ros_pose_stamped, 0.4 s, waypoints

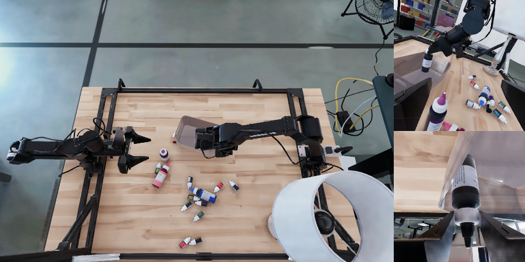R 122 -55 102, 64 6 -77, -9 100 1, 27. L 6 217 177, 3 -100 -8, -94 -5 32, 80. Camera -293 31 1006, 41 0 -91, 0 -100 0
right_pose: {position: {x: 0.1222, y: -0.0554, z: 0.1025}, orientation: {x: -0.041, y: 0.939, z: 0.019, w: 0.341}}
right_gripper: {position: 0.0266}
left_pose: {position: {x: 0.0063, y: 0.2166, z: 0.1765}, orientation: {x: 0.606, y: -0.419, z: 0.401, w: 0.545}}
left_gripper: {position: 0.0798}

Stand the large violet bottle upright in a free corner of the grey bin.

right_pose: {position: {x: 0.1237, y: -0.0560, z: 0.0995}, orientation: {x: -0.041, y: 0.938, z: 0.017, w: 0.345}}
right_gripper: {position: 0.0376}
left_pose: {position: {x: 0.0063, y: 0.2166, z: 0.1764}, orientation: {x: 0.606, y: -0.419, z: 0.401, w: 0.545}}
